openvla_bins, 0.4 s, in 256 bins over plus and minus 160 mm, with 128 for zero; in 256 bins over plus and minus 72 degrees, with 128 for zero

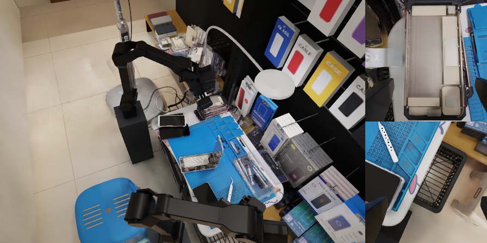R 191 325 763, 23 31 92, 78 52 -36, 86. L 104 -107 1154, 40 42 82, 29 79 -54, 76. Camera 975, 1 -58 -82

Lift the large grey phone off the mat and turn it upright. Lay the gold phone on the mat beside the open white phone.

97 112 165 126 97 87 255 67 148 110 126 128 136 227
